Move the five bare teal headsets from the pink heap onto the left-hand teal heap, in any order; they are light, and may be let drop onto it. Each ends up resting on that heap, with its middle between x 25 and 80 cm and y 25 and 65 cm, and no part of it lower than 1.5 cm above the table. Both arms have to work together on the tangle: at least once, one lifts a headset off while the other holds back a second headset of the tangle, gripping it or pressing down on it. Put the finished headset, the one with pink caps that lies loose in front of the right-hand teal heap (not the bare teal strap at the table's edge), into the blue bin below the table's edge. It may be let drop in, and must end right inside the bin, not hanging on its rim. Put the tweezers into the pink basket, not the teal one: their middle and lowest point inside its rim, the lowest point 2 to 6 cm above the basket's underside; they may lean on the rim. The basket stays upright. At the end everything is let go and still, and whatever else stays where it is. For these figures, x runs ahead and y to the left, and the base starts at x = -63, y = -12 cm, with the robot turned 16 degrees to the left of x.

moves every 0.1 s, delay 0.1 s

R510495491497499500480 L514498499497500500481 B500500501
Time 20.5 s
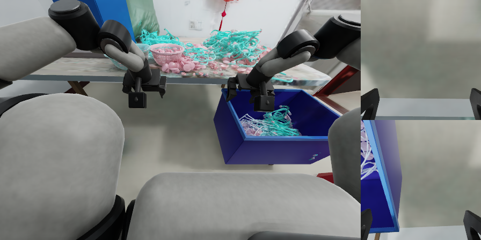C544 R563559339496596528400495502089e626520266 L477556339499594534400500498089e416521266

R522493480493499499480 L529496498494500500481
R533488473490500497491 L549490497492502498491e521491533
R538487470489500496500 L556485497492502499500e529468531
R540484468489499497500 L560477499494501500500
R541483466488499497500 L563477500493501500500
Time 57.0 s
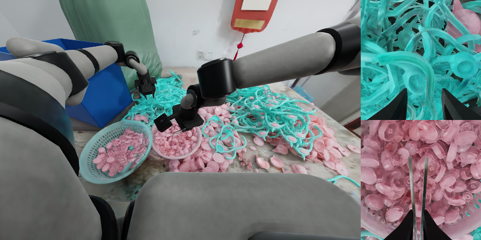C546 R501583323489599510450486586009e582499294 L458584380505600499405504470033e440520304

R488532502
R495524501
R498517503
R500509502501500500521
R501504502501500500521 Le505496501
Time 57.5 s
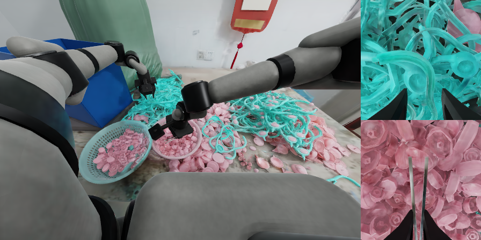C546 R496595324489599509450487586011e575508303 L458584380505600499405504470033e440520304

R501501502501500500516 Le504496501
R501501502 L500497500
R502501502 L501498500
R502501502
hold
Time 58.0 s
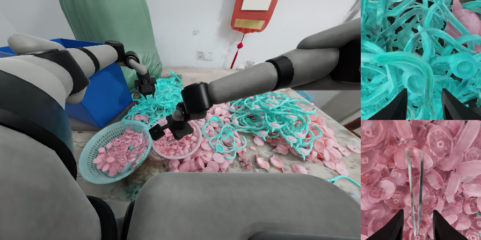C546 R496596324489599510450486585028e575508303 L458584380505600499405504469033e441519304

hold
hold
hold
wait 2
R500483500500502500500 L503486498500501500500
R500467500501503501500 L506473497500503500500
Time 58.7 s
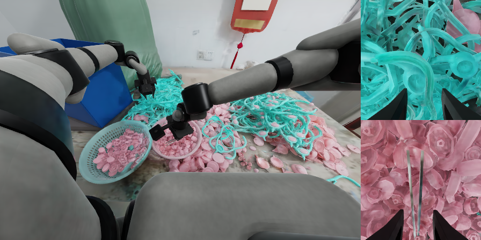C546 R496596324489599510450486586028e576507302 L458584380505600499405504470033e441518304

R511457498501504503500 L521469491500509500500
R522457495501505503500 L534474484501513500500
R543472493500507503500 L549486474500519500500
R555483490500507504500 L557493471500522499500
R567493488500507503500 L560496470501522499500
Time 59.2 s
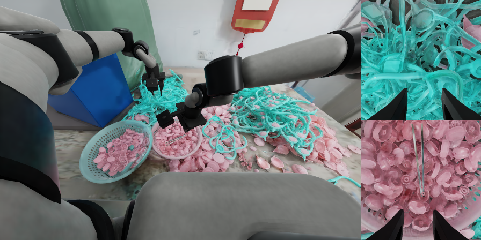C546 R507580323484598512459482589028e588499288 L474574372504600498400504492033e442512302

R569494490501507503500 L559498470501522500500
R571493489501508504500e530491404 L557498472501522500500
R574492489501508504500e519498398 L556498473501521500500
R572490491503508504500 L557499471501522500500
R570490494503508503500 L560499469501523500500
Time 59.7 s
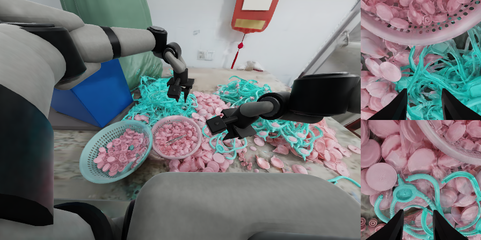C546 R542580315479597514469480593028e606497247 L504573357505600497405506529033e447510303

R563496490501507504500 L558501470500522499500
R558497492501507503500 L554502472500521499500
R537507495500505502500 L538511481501515500500
R519514499501503501500 L525518488501510500500
R502517501 L511522494500504500500
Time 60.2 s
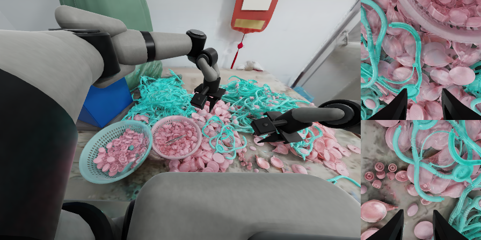C546 R570581313477596519481477595028e605505220 L529575344504600497420505560033e459512309

R496517501 L503520498
R496509502 L501510499
R499502500 L501503500
R501498501
R501498501 L501498501
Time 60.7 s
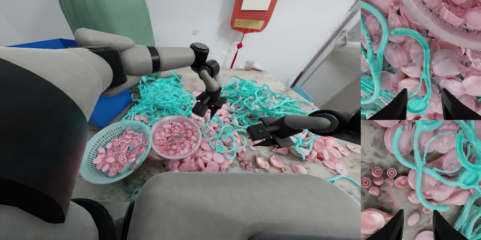C546 R569586313476595519480476595028e606504223 L531582343504600496421505562033e459518311

R501498501 L501499501
R500498501
hold
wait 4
R496513503 L499514500
R492528506499500501500 L499529500
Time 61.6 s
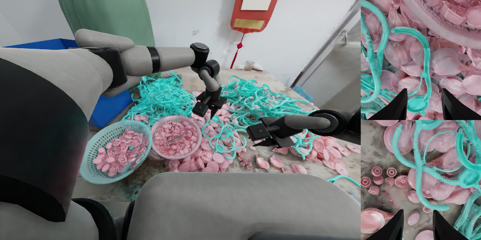C546 R569586313476595520480475595028e606504225 L531583343504600497421505561033e459519311

R491536503 L498536498498499499500
R491533503 L499534497
R493523502 L501522497
R495515500 L502513498
R498508500 L502506499
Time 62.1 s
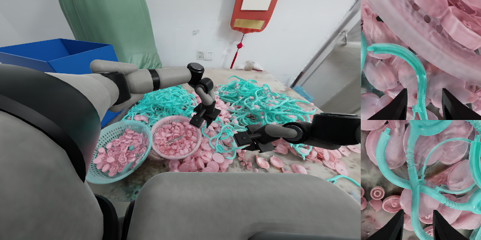C546 R565600316475595519480476595028e609502240 L530598343505600496420506560033e457530313

R499505499 L500505500
R499503499499500501495 L500504499500500501495
R500501499499501501495 L500504498500500501495
R500500499500500500495 L500504498499500501495
R499499499500500500495 L499504498499500501495
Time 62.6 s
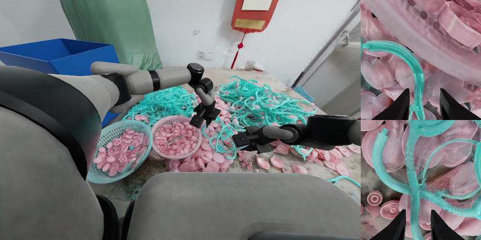C546 R565602316475595518480477595023e609502242 L530598344505600497420506560028e457531313

R500499499500500500495 L500503496499501501495
R500499500500500500495 L500503496499501501495
R500499499500500500495 L500503496499501500495
R500499500500500500495 L500502496499501500495
R500499500500500500495 L499502498499500501495
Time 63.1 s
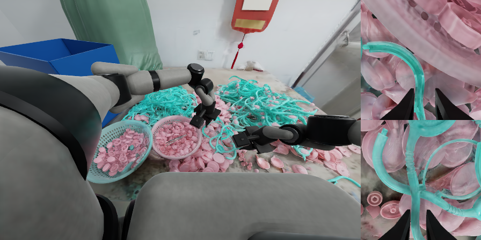C546 R565602316475595518480477595014e609502242 L530598344505600497420506560019e457531313

R499499500500500500495 L499502498499500501495
R500499500500500500495 L501501497500501500495
R501499501500500500495 L500501498500501500495
R500499500500500500495 L499501499500500500495
R499499500500500500495 L499501500500500500495
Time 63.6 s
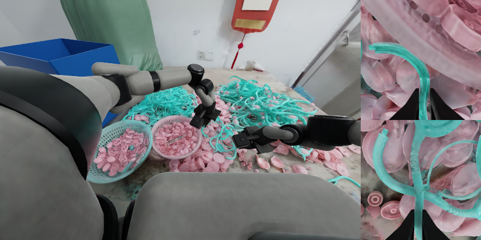C546 R565602316475595518481477595007e609502242 L530599343505600497420506560009e457532313

R500499500500500500495 L499499502500500501495
R500499501500500500507 L499498502500500501495
R500499500 L499497501501500500495
L499497502501499500495
L499497503501500500507
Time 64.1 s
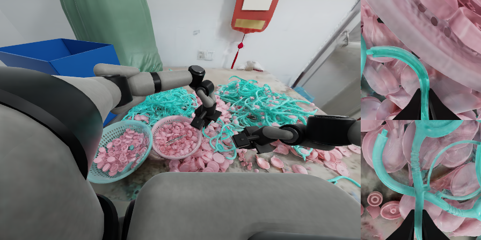C546 R565602316475595518480477595007e609502242 L531600342505600496421507561007e457532313

L499497502
L500498501
L500498501
L499499501
L499499501
L499498501
L499498501
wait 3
R500497499500499500490 L501499500497499497490
R499496498499498501493 L501499500495500495493
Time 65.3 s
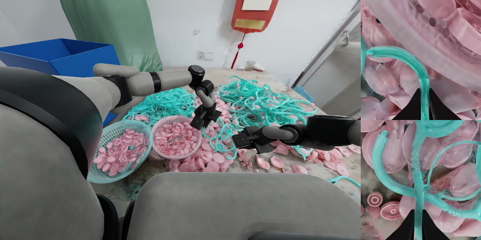C546 R565602316475595518480477595007e609502242 L531599342506600496421507561007e457532313

R496494496499497501493 L502499498495500495494
R494493495498497501493 L503499498496500496494
R491493493498496501493 L503498498498500497494
R488492492498496501493 L502498499
R487490493498496502493 L502499499
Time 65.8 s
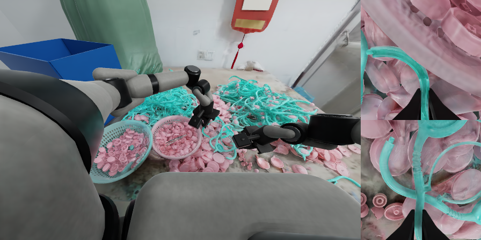C546 R563601315473595515477479595007e609502241 L530599343511599491422514561007e456534313

R492489496499497501493 L502499498
R496485497 L502500498
R498481499 L502499498
R509478497 L502499498502500503494
R517477493 L501499498504500506494
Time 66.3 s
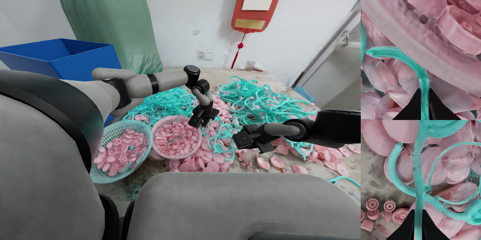C546 R560595312472595512474481595007e608502235 L530599343511599492421514560007e456534313

R526478489 L499500499504501506494
R531479486 L498500499502501503494
R530483487 L500498499
R529487490
R516492495
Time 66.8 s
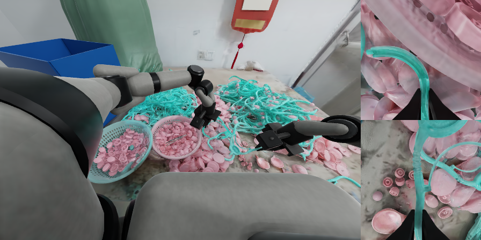C546 R572587305471595511474481594007e604506217 L531600343507600496421508560007e457533313

R506495500
R501497501
R501497501
R500497501
R500497501
R500497500
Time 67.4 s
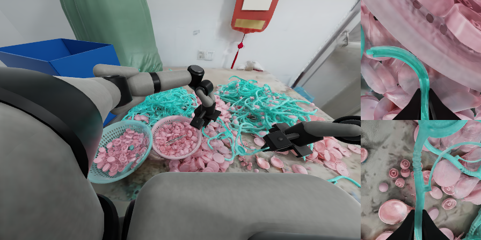C546 R575586304471595512474480595007e603507214 L531600343506600496421507560007e457532313

R500498500
hold
hold
L500490500
L500482500
L497467507501498499494
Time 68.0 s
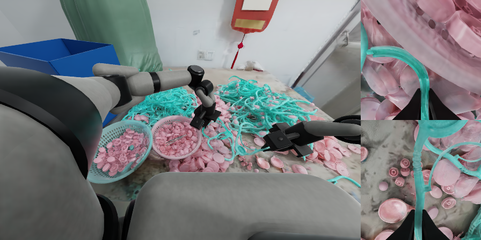C546 R575585304471595512474480594007e603507214 L530599342505600495421507560007e457531312

L494458511501497499494
L483457522503492499494
L474459531504488499494
L462469542504484499494
L458477548504482498494
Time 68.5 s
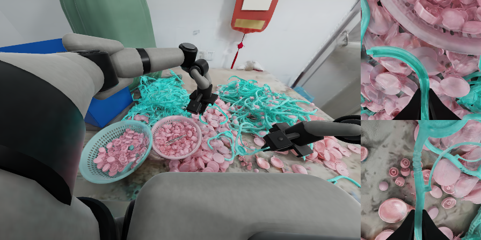C546 R575585304471595512474480594007e603507214 L523581350507600498414507550007e454519310

L453485551504481498494
L451489552504480498494
L451492551504480498494
L452495549503481498494e499511506
L456497546503482498494e505512508
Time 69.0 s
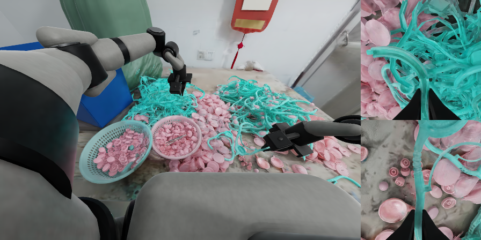C546 R575585304471595512474480594007e603507214 L498574377510599509402508517007e450518308

L460502542503483498494
L472511533503485498494
L479516527503484498494
L488521517502487497494
L495519510501491497494
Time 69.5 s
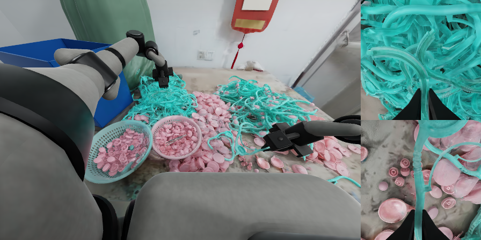C546 R575585304471595512474480594007e603507215 L479577396507598517402510486007e451524312

R491491510 L498509505501496498528
R481484520499500500493 L499501503501498499528
R469480532498500499493 L501485500500500499521
R459483536496499499493 L501474498499501500500
R453488542497498499493 L496465488498501501500
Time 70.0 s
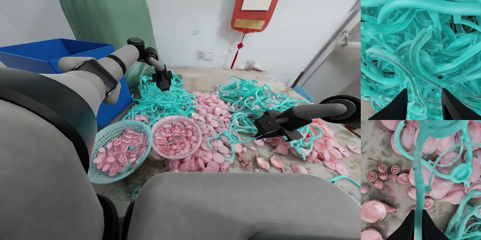C546 R567578315473595512475481595007e605503226 L477580397507598517403510479033e449526311

R451496543496499499493 L493462479498501501500
R452499545496500499493 L485467467498501501500
R451499545496499499493 L474470459498499502500
R449500546496499499493 L470474451497499502500
R446500548495500499493 L471474447497499501500
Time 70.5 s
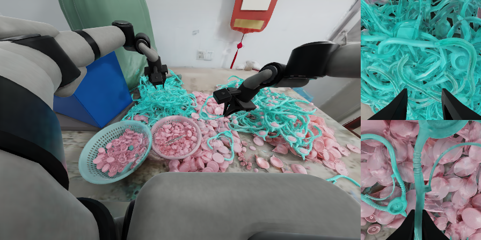C546 R543573339475596508473485595007e603496263 L472568379504600509402506482033e439513300

R446500545495500499493 L473474447498500501500
R448500542495499499493e467519561 L474476450498500501500
R449501541495499499493e463522556 L476478453498500501500
R451503543495500499493 L478479454498500502500
R453505540495500499493 L483482463
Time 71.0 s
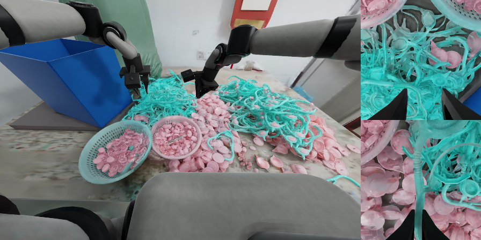C546 R518570365476597504473489596007e586503294 L459560352501600501402501481033e426501278

R452504538496499499493 L487484472500501500500
R459511530496499499493 L494490486e503489486
R465519522496498500493 L499494497e506491496
R476523512496499500493 L504493504
R485522506497500500493 L505493503
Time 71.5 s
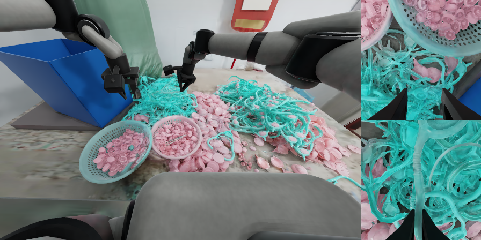C546 R500575384478598500473494596007e564512310 L453556341500600499402499481033e425496268

R493513501498499500527 L504495502
R498505500498500500527 L503495503
R500500499499500500520 L503497502
L501497502
L501497501
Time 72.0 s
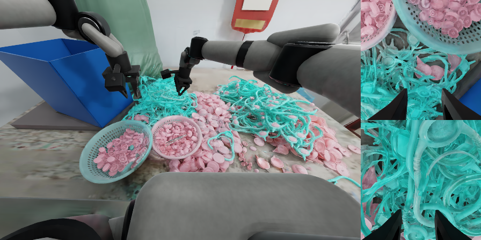C546 R497579385478598498473496596031e559515312 L454556342501600500402501482033e425496268

L500498500
hold
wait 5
R502488497
R504477494
R514475481502498499500
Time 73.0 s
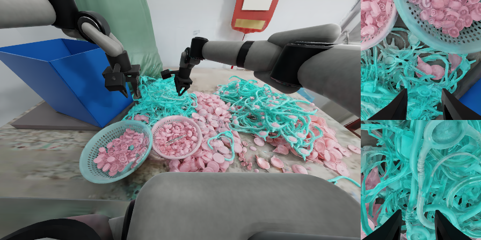C546 R498578383478597497472497596031e561514311 L454555342501600500402501482033e425496268

R524475471505497497500
R535488462506497496500
R542495460506497497500
R543498457506497497500
R541497457507497497500
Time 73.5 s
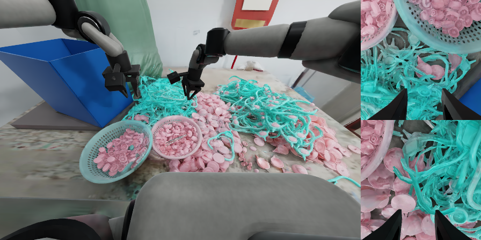C546 R510573363483598500464493593031e579504299 L454555342501600500402501482033e425496268

R540496454507496496500
R542496451507495496500e538484449
R540496453507495497500e536488445
R539497456507496498500
R535500461506497498500
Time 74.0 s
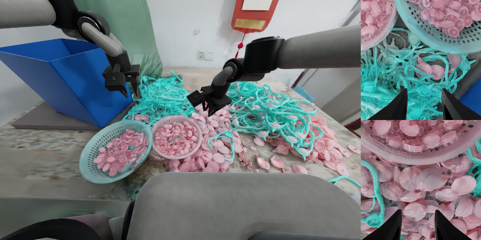C546 R530574337489599508454488588031e597496276 L454555342501600500402501482033e425496268

R529501466506497498500
R518509480505497499500
R509515491504498500500
R503516500
R500514502e494496508
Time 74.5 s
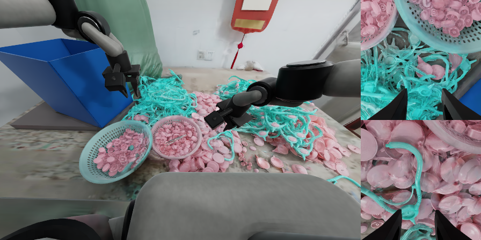C546 R541579325492599514450483585031e604495259 L454555342501600500402501482033e425496268

R498508502e493494507
R498499503
R497494505
R498496503
R498497502
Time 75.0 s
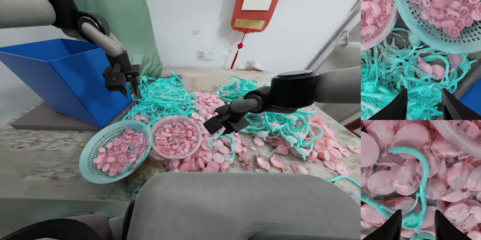C546 R541584324492599513450484585031e602495260 L454555342501600500402501482033e425496268

R499497502
R499498501
R500498501
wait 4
R499514503499501499500
R497529506
R497537505498502499500
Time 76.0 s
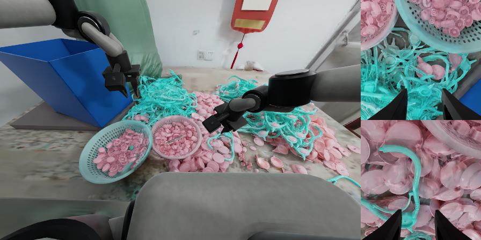C546 R540585326491598516450482584031e602495263 L454555342501600500402501482033e425496268

R498538502498502499500
R498526502
R499517499
R501509500
R502507500
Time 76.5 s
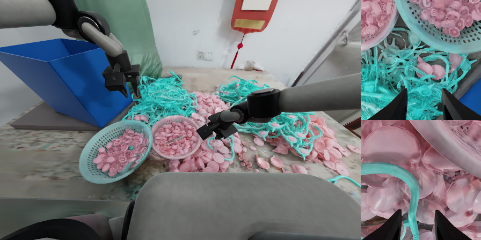C546 R538598328491599514451483585031e600500274 L454555342501600500402501482033e425496268

R502505499499501499495
R503503499499500499495
R503502498500500499495
R502502498500500499495
R502502498499500499495
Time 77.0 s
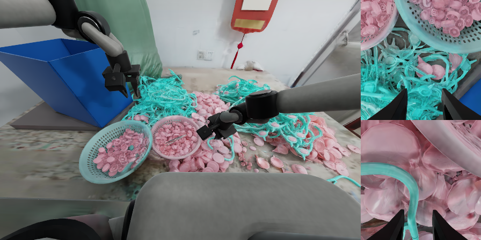C546 R538599328492599514451484586025e600500275 L454555342501600500402501482033e425496268

R502501499500501499495
R501501498500500500495
R501500499499500500495
R500500500500500500495e497496501
R499499499500500500495
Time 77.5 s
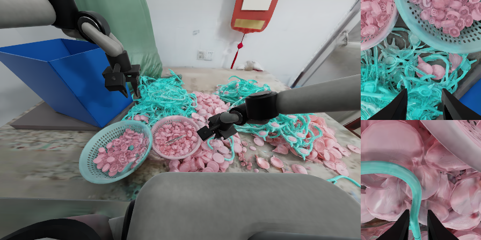C546 R539600328493599514451484586016e600501276 L454555342501600500402501482033e425496268

R499499499499500500495
R499496502500500500495
R499497502501500500495
R500498500500500500495
R500499500500500500495
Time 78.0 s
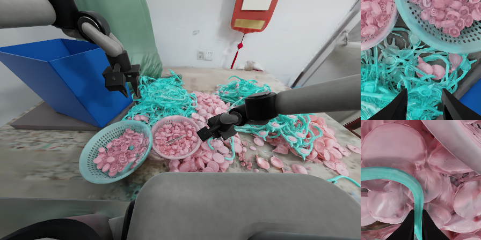C546 R539600328493599513451485586007e599500276 L454555342501600500402501482033e425496268

R500499500500500500495
R500499500500500500495
R501499500500500500507
hold
hold
hold
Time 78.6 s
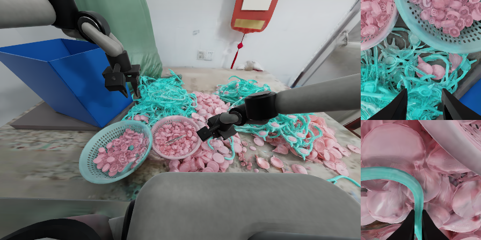C546 R539600328493599513451485586006e599500276 L454555342501600500402501482033e425496268

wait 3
R501499500500500500490
R503498500
R505497500
R507495500
R506492501
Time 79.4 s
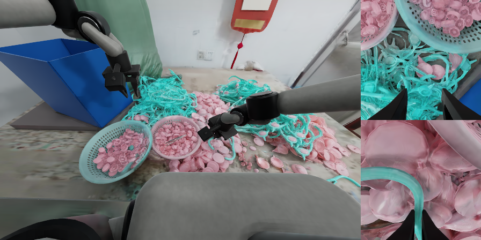C546 R539600327492599513451484586006e600499274 L454555342501600500402501482033e425496268

R505490500
R502480500
R501471500
R494460504501498500494
R489455507501496500494
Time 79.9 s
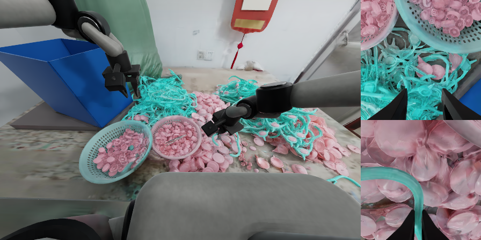C546 R542591328493599513451485586006e600496269 L454555342501600500402501482033e425496268

R476457515501492499494
R467463522501490499494
R453475530501486499494
R444484533501483498494
R439493533500482498494
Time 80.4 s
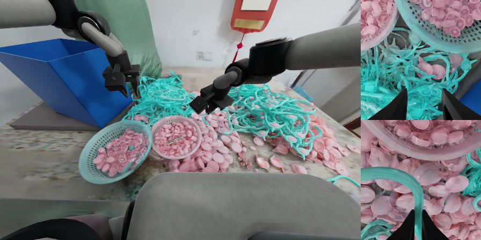C546 R525572340492598516437482576006e593492275 L454555342501600500402501482033e425496268

R441498531500482498494
R442498532501483498494
R441497532501483498494
R440497532500483498494e457527542
R441498531500483498494e454531538
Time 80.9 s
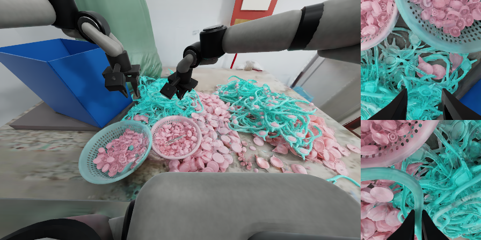C546 R496568360490598517417483553006e574499298 L454555342501600500402501482033e425496268

R443502529500483498494
R445504527500484498494
R453510521500484499494
R460518514500484499494
R474522507499488499494
